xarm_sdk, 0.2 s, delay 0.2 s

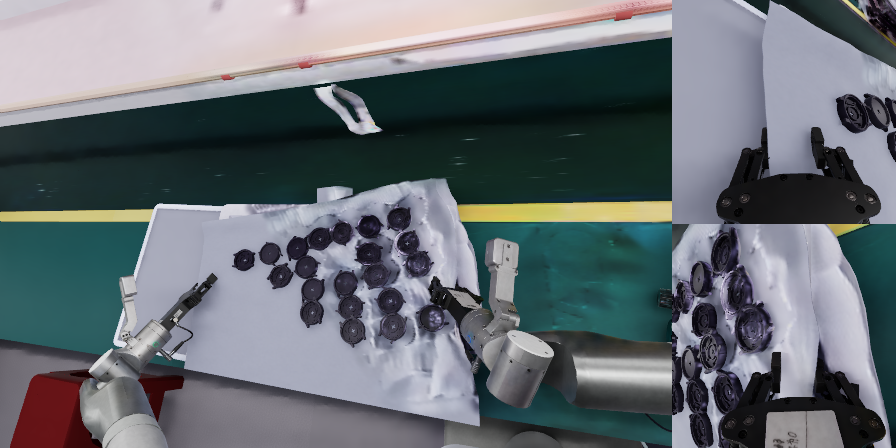R 326 150 114, 55 52 -66, -2 -78 -63, 27. L 305 679 109, 85 -31 -42, -1 -82 58, 35. Camera 157 -7 945, 30 40 -87, 14 -91 -38
right.set_servo_cartesian([326.2, 149.7, 113.8, -136.4, -24.8, -23.0])
right.set_gripper_position(333)
left.set_servo_cartesian([305.5, 679.4, 108.8, 126.3, -44.2, 42.7])
left.set_gripper_position(432)

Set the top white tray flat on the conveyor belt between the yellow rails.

right.set_servo_cartesian([324.7, 153.8, 140.1, -134.9, -24.8, -23.3])
right.set_gripper_position(238)
left.set_servo_cartesian([306.5, 675.4, 136.0, 126.0, -44.7, 43.0])
left.set_gripper_position(348)
